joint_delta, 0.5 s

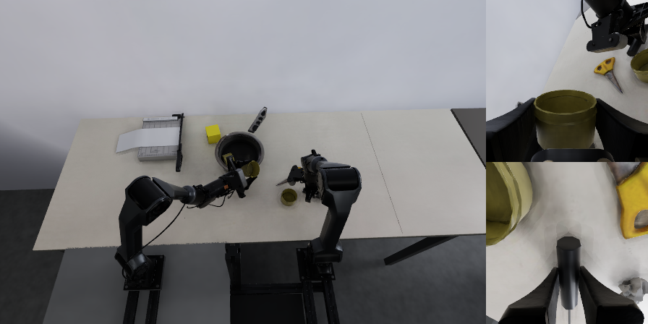R joints 3 108 -49 -14 43 -53, 273 -346 23, -12 -20 -97, 89 -45 -2, 22. L joints -45 113 -45 11 -51 42, 321 -86 152, 55 -80 -24, -67 -25 -70, 61. Camera -191 -31 1031, 53 -3 -85, -5 -100 0

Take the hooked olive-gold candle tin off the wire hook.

R497490500505504497526 L500500500500500500460
